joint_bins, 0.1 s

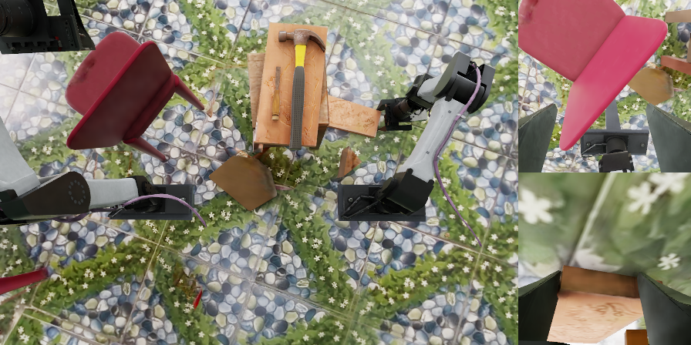R joints -29 179 96 -11 -1 57, 314 -445 14, -4 5 -100, -100 -6 4, 74. L joints 12 86 110 -86 6 9, 281 358 672, 48 0 -88, 2 -100 1, 87. Camera 4 -10 1161, 9 4 -100, 0 -100 -4

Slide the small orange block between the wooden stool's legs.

128 126 127 128 128 128 215 128 128 128 128 128 128 255
